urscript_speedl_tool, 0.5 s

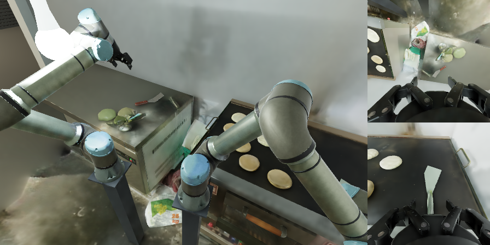R 713 801 397, 28 82 50, 87 0 -50, 87. L -327 423 1002, 18 87 46, -95 2 32, 88. Camera 957, 0 63 78, 100 0 0

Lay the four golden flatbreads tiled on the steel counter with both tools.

speedl(in_tool([0.015, -0.004, 0.058, -0.01, 0.00, 0.02]), a=5) # right
rq_move(0) # right
speedl(in_tool([0.000, 0.000, 0.000, 0.00, 0.00, 0.00]), a=5) # left
rq_move(0) # left
